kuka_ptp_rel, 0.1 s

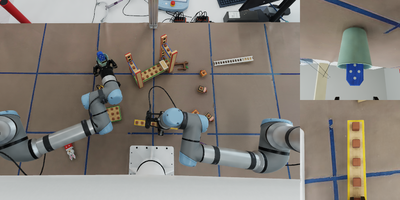R joints 14 -59 113 -90 101 -2, 247 -40 91, 2 16 -99, 99 -10 0, 13. L joints -29 -116 -94 -97 -39 84, 621 300 149, 85 39 -35, -42 91 -1, 53. Camera 143 -10 1103, 24 2 -97, 1 -100 -2

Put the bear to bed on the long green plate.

R: GRIP(0.1)
L: PTP_REL {A1 -0.03, A2 -0.08, A3 0.06, A4 0.01, A5 -0.02, A6 0.02}
L: GRIP(53.5)
